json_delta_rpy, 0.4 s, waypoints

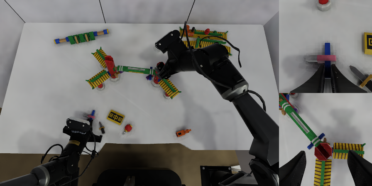R 397 -88 192, 37 33 -87, 67 -75 -1, 61. L 220 204 18, 70 -12 -70, -25 -96 -9, 8. Camera 121 4 750, 29 0 -96, 0 -100 0

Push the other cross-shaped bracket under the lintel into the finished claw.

{"right": {"position": {"x": 3.9, "y": 1.1, "z": -1.8}, "rotation": {"roll": 0.0, "pitch": -0.5, "yaw": -0.5}, "grip": 0.62}, "left": {"position": {"x": 11.0, "y": -12.9, "z": 21.0}, "rotation": {"roll": -7.9, "pitch": 1.5, "yaw": 1.6}, "grip": 0.00}}
